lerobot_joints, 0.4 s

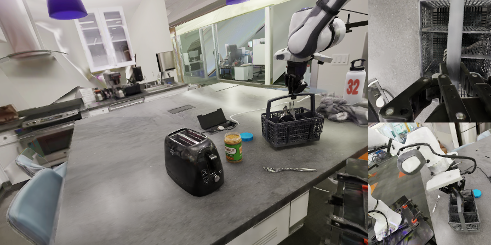R joints -7 0 -35 -137 -11 150 -76, 406 -371 228, 12 -21 -97, -66 71 -24, 20. Camera 238 582 502, 62 -70 -36, -78 -61 -15
{"j1.pos": -6.9, "j2.pos": -0.1, "j3.pos": -34.6, "j4.pos": -137.4, "j5.pos": -10.8, "j6.pos": 150.5, "j7.pos": -76.4, "grip.pos": 22}

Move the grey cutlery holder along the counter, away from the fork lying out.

{"j1.pos": -12.4, "j2.pos": 13.2, "j3.pos": -33.3, "j4.pos": -120.3, "j5.pos": 6.0, "j6.pos": 145.5, "j7.pos": -97.0, "grip.pos": 0}
